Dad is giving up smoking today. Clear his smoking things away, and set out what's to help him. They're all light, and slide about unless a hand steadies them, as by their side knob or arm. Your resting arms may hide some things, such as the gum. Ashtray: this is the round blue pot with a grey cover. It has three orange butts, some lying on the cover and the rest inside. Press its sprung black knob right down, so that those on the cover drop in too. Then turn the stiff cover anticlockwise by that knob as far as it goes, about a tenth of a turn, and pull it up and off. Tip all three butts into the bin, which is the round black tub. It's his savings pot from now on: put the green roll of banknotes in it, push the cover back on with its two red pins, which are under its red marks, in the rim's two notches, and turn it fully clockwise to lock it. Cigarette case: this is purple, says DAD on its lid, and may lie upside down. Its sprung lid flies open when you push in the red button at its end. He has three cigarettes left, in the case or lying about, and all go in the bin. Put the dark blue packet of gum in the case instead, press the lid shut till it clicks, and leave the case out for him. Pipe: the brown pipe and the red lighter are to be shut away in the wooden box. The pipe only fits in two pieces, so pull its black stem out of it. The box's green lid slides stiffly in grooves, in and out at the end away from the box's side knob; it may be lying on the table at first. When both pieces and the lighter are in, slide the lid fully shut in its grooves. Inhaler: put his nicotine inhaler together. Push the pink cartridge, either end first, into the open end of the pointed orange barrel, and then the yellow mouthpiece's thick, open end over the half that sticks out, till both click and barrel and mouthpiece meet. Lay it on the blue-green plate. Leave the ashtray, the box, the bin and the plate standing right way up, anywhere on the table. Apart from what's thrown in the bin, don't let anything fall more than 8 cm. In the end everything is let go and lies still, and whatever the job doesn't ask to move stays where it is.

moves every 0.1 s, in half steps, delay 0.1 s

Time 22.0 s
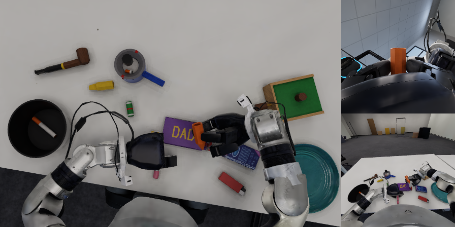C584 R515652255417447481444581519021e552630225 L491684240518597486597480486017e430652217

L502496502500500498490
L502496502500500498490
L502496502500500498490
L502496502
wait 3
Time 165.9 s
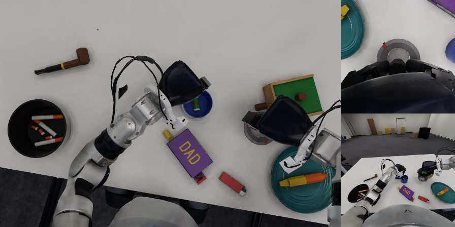C584 R553655260501600491409504541023e564606211 L509665280516599495587488548027e455649237

L477500507471466478505
L477500507471468478505
L475500507471468478505
L477500507471468478505
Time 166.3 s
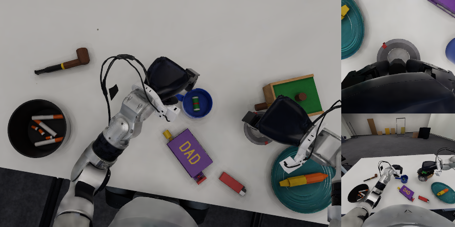C584 R553655260501600491409504541023e564606211 L505665282531594484573487567027e455651235

L477502505471466478505
L477504505471466479505
L477516505471468479505
L479524506474470481505
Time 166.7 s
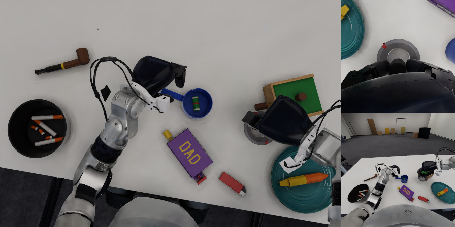C584 R553655260501600491409504541023e564606211 L501666283547585477557491582027e455653233

L484524503481480486505
L488522502486484491505
L492522500488488492505
L493524497489490494505
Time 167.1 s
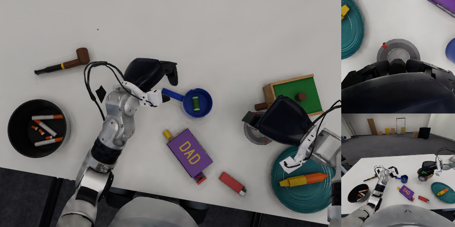C584 R553655260501600491409504541023e564606211 L498669284557578475545496589027e456655231

L493524497491492494505
L494522499491492496505
L496522499491492496505
L496520499493494495505
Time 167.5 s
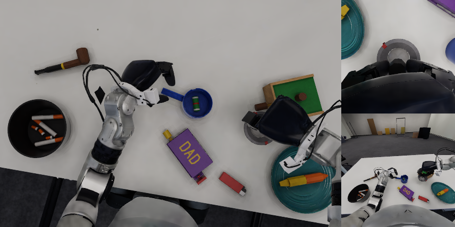C584 R553655260501600491409504541023e564606211 L497672284561575475539499592027e456655230

L497514496495496497505
L499510496498500498505
L503506493498502500505
L503506493
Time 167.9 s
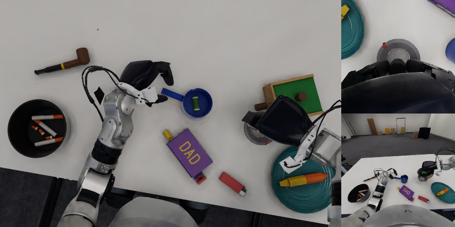C584 R553655260501600491409504541023e564606211 L496673285563573475536500593027e457656229

L503506493
L503504493
L503504495
L502502498
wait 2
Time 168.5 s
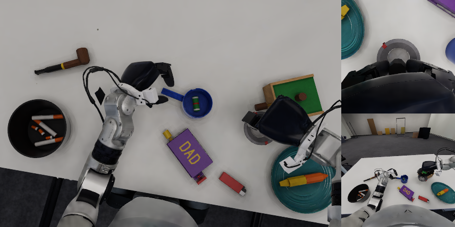C584 R553655260501600491409504541023e564606211 L497674284563573474537501593027e457656229

hold
L502512498
L505520497
L506524499
L508520498
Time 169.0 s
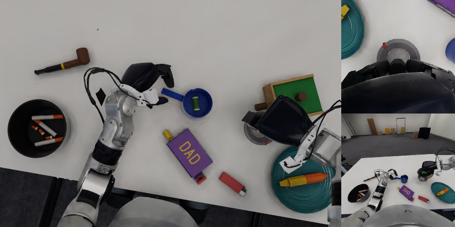C584 R553655260501600491409504541023e564606211 L497676284563573474537501593027e457656229

L504512499
L505512497
L506512499
L508516498
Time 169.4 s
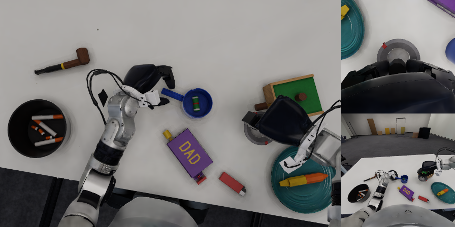C584 R553655260501600491409504541023e564606211 L497678284563573474537501593028e457657228

L506514499
L504510499
L502504500
hold
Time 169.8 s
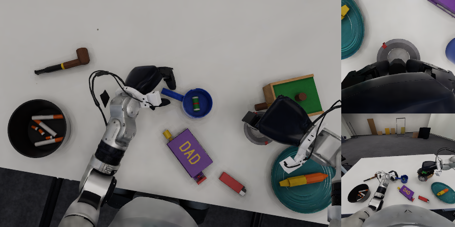C584 R553655260501600491409504541023e564606211 L498681283563573474537501593028e457657228

hold
hold
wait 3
R472494512 L502500498500500500470
R446490524 L502500498500500500470
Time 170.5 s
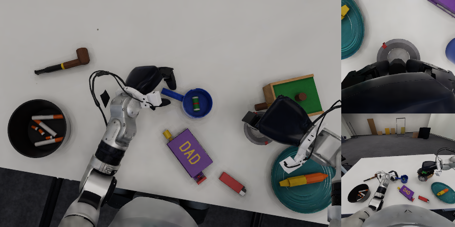C584 R552655260501600491409505541023e564605212 L498681283563573474537501593025e457657228

R431486531 L502500500500500500480
R425490532 L500498502502500500489
R423492534 L500498502502498500489
R425492534 L500498502500498500489
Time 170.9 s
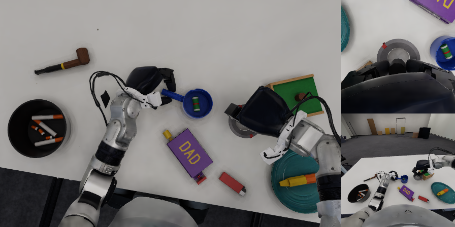C584 R541653264502600491409505540023e561604215 L498681283563573474537501593015e457657228

R426496536500504502490
R430500535
R433502532
R455500522
